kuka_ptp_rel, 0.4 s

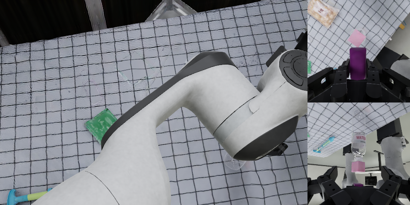R joints -32 27 8 -93 18 65 -22, 435 -363 265, -58 63 -52, -73 -68 0, 85. L joints 6 11 -66 -108 10 112 -53, 322 -233 320, 0 0 -100, -82 -57 0, 28. Camera 121 15 1109, 38 -7 -92, -18 -98 0

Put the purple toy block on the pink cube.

R: GRIP(85.0)
L: PTP_REL {A1 0.01, A2 0.09, A3 0.12, A4 0.05, A5 0.00, A6 -0.06, A7 0.10}
L: GRIP(0.2)
